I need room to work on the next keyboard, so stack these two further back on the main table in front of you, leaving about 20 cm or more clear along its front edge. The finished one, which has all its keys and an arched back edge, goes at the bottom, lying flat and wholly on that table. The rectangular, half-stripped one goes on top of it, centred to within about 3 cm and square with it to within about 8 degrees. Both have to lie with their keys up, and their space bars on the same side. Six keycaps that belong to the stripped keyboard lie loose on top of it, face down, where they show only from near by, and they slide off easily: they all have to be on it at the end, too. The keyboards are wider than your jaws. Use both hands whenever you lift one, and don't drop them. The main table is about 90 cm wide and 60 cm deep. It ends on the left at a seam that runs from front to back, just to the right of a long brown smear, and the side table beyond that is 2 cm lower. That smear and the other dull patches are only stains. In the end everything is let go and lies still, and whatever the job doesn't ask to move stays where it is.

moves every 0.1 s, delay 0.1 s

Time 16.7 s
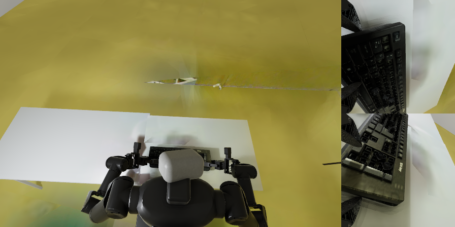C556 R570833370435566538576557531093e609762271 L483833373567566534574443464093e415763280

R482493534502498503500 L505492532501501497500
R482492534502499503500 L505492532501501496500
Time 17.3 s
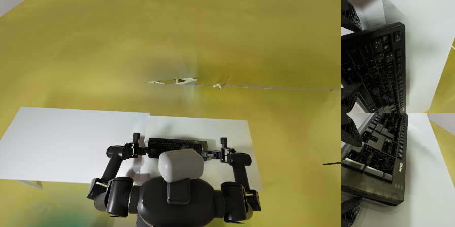C556 R567833388435565538576557531093e606763289 L479833391567566534574443464093e417762297

R484499522501499503500 L507499521501502497500
R486502517501499503500 L509501515501501497500
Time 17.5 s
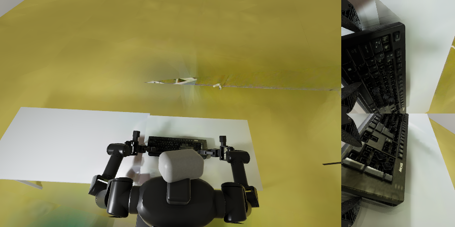C556 R566834393435566538576557531093e605763293 L478834396567566534574443464093e418762301

R489504508501499503500 L510504506501501497500
R491501504501498503500 L510501503501501497500
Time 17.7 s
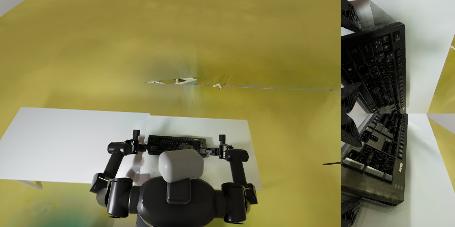C556 R565836395435565538576558531093e604763296 L478836398567566534574443464093e419761303

R496500502501498502500 L506499502501501497500
R500500502 L501499502501501497500
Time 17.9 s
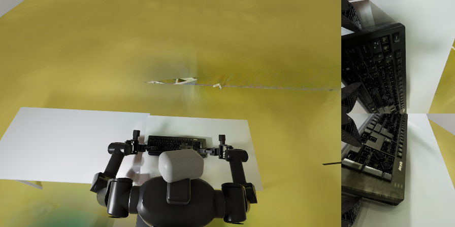C556 R565837395434565538575558531093e604762297 L478838398567566534574443464093e419762304

R505500502 L497497502
R510499502 L492497502
